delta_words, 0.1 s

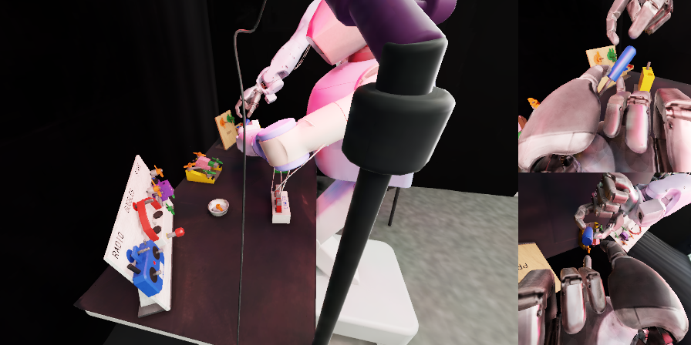R -67 375 1058, -14 78 -61, 80 -28 -54, 34, tips -53 -67 200, -49 -109 200, -28 -75 101, -8 -76 93, 11 -84 84. L -73 432 1019, -29 -29 91, 56 72 41, 20, tips -46 81 193, -45 110 193, -28 79 96, -7 80 91, 13 87 82. Camera 597, 0 55 83, 100 0 0

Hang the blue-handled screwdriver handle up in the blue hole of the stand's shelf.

R right 1 down 1 away 2 tipleft 1 open 2t500499500i500500500m500500500 L left 1 up 2 away 1 tipaway 1 ccw 1 tipright 1 close 16t500500500i500500500
